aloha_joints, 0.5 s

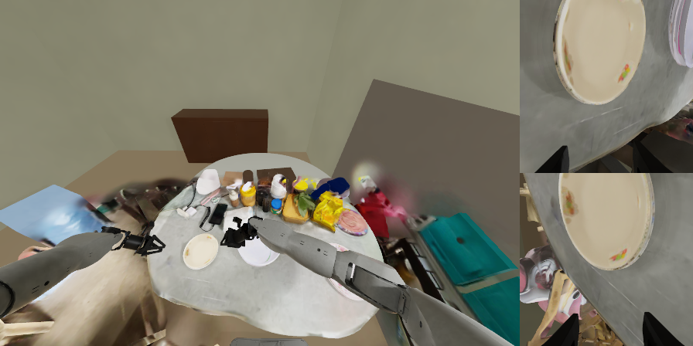R joints -39 -15 73 77 -124 -36 -32, 480 233 144, -6 72 -69, 7 -69 -72, 39. L joints 44 72 -84 -60 80 49 63, 458 541 144, 7 -75 -66, 6 -66 75, 39. Torso joints -143. Base. Camera 155 59 880, 77 1 -64, 1 -100 0
[0.771, 1.254, -1.459, -1.039, 1.402, 0.862, 1.092, 0.43, -0.682, -0.258, 1.266, 1.349, -2.167, -0.625, -0.553, 0.43, -0.143, 0.000, 0.000, 0.000]

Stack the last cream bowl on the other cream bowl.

[0.771, 1.254, -1.459, -1.039, 1.402, 0.862, 1.092, 0.44, -0.681, -0.254, 1.266, 1.349, -2.167, -0.627, -0.554, 0.44, -0.143, 0.000, 0.000, -0.001]
